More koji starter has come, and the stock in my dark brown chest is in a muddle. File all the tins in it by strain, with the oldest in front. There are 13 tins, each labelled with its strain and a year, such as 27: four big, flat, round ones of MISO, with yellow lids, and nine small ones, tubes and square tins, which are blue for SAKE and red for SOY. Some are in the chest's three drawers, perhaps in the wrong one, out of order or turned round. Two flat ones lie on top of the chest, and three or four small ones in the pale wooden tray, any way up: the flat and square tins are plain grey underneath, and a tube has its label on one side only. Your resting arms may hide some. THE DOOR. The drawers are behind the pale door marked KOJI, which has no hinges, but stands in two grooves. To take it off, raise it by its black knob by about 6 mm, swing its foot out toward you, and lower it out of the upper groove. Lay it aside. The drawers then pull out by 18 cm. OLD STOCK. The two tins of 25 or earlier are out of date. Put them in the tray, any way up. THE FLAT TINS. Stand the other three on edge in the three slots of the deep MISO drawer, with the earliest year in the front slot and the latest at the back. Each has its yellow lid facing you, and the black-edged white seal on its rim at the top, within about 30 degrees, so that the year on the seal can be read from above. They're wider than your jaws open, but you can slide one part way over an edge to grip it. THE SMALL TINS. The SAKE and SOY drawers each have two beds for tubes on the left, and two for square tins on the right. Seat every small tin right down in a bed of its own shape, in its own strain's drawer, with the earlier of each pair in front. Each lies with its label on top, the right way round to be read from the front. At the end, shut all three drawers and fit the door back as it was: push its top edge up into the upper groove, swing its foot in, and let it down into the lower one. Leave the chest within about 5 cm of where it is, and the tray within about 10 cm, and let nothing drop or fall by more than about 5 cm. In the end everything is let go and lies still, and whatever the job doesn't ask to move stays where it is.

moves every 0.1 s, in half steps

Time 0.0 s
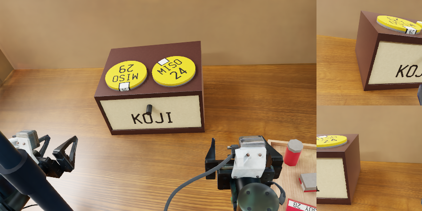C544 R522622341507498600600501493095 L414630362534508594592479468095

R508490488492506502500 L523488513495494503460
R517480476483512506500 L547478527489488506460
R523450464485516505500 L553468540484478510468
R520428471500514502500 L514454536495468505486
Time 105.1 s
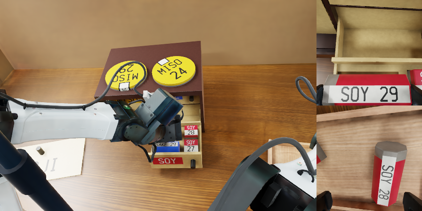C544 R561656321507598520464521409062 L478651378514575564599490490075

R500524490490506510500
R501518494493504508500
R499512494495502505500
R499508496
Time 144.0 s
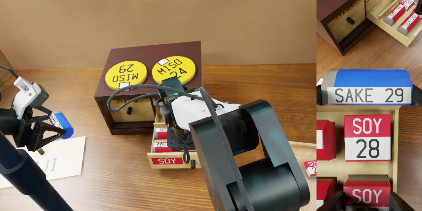C544 R496656364505594532600498490037 L418615361560567543559498419075

R500504502
R500504502
R500504502
hold
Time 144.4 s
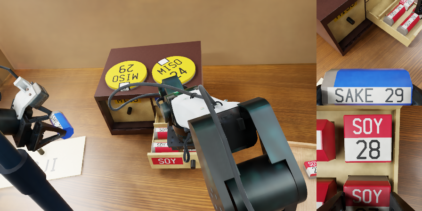C544 R496656364505595531600498491037 L418615361560567543559498419075

hold
hold
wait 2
R500500500500502500514
R500500500500500500512
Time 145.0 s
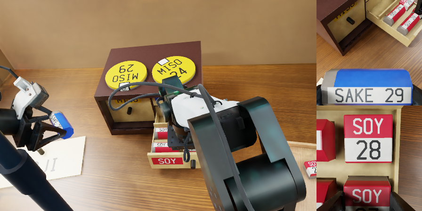C544 R496656364504595530600498491043 L418615361560567543559498419075

R500500500500500500510
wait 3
R500488500504500501500
R498476502509500502500
R500448502506500501500
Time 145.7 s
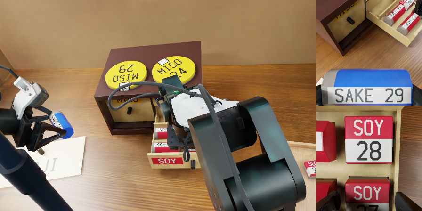C544 R496656364505595530600498491048 L418615361560567543559498419075

R500422500502500502500
R495398505516500501500
R491394508531500500500
R490402500538500498500
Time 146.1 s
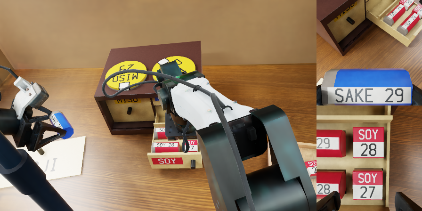C544 R496644364504593535600499491048 L418615361560567543559498419075

R489410496544502495500
R493440495532502495500
R503478487515504495500
R507506486503506495500
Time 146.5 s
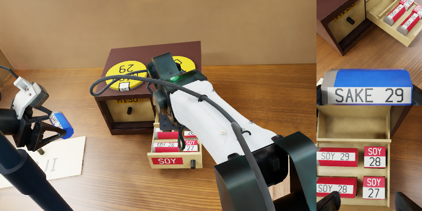C544 R495633365504587550600500492048 L418615361560567543559498419075

R505510487501504496500
R501508487
R501508487
R502502489
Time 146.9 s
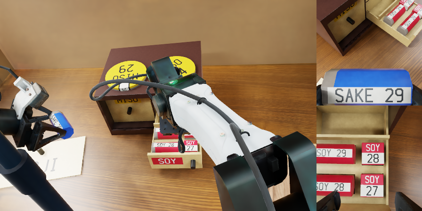C544 R495635364506587549600498491048 L418615361560567543559498419075

R501496496
R500496498
hold
hold
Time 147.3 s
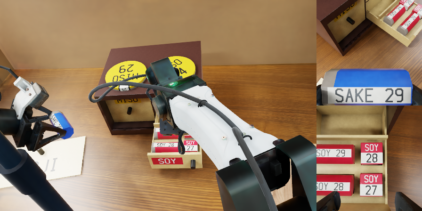C544 R495634364507586550600498490048 L418615361560567543559498419075

hold
hold
hold
R496510511516498499478
R493518524534498495478
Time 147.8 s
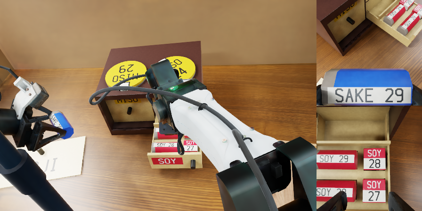C544 R494635366505582557600500491032 L418615361560567543559498419075

R496524521539498492490
R504526518538502488500
R511520512539504483500
R516514509539504481500
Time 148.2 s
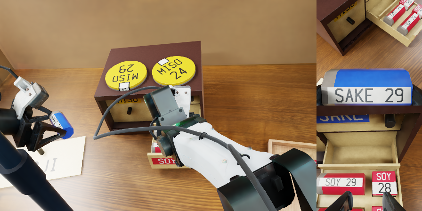C544 R492638370506566575599503490027 L418615361560567543559498419075

R524506505541506481500
R528502504541510481500
R535498519537512482500
R540498532533512483500
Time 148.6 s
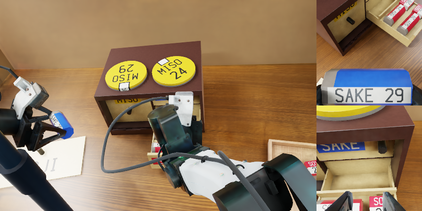C544 R493634374510536593599506487027 L418615361560567543559498419075

R535512531517510482500
R532532528500508482500
R525528531497506484500
R521522532496504489500
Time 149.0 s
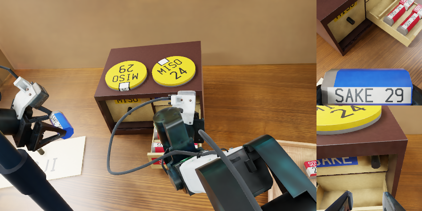C544 R497636378515530594599502483027 L418615361560567543559498419075

R517516533496502491500
R511504534501500494500
R506498538
R504496538
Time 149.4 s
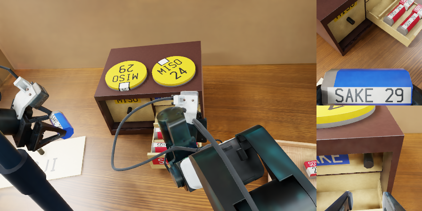C544 R499638381518530594598500482027 L418615361560567543559498419075

R502496538501498496500
R502494536
R500496531
R501496524
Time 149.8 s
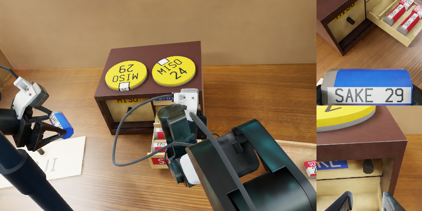C544 R499638383518529594598499481027 L418615361560567543559498419075

R501494522
R501494522
R501494522
R500494520
R499496515
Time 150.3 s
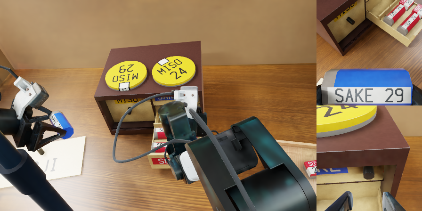C544 R499637385518529594598499482027 L418615361560567543559498419075

R498498509
R499500506
hold
hold
